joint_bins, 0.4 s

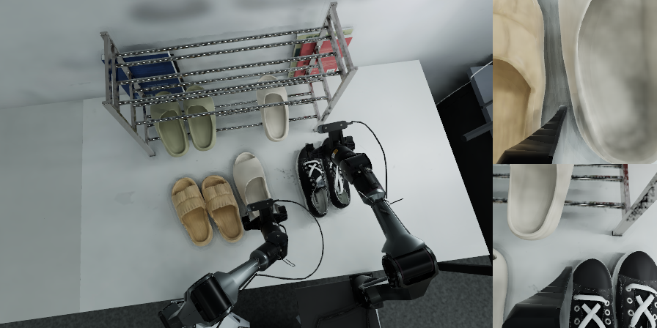R joints 9 102 -79 -2 34 7, 469 -226 168, 59 5 -81, 7 -100 -1, 99. L joints -61 116 -71 49 47 -104, 295 -2 31, 56 9 -82, 13 -99 -1, 99. Camera 171 65 1105, 27 -3 -96, -14 -99 0

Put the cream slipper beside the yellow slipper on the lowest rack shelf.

128 128 128 128 128 128 255 129 129 128 129 127 127 254
